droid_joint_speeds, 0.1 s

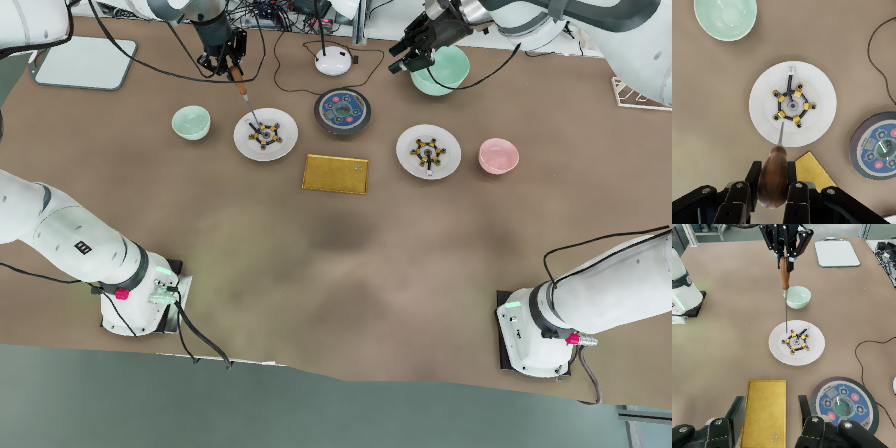R joints 34 -5 -1 -118 50 128 -84, 452 -86 419, -2 71 -71, 100 2 -1, 49. L joints -30 -8 5 -124 -6 118 -75, 464 299 325, 1 -12 -99, 80 -59 7, 24. Camera -230 -12 1044, 40 3 -92, 9 -100 1

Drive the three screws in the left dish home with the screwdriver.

[0.00, 0.00, 0.00, 0.00, 0.00, 0.00, 0.00, 0.45, 0.03, 0.01, -0.05, 0.01, 0.19, -0.07, -0.30, 1.00]
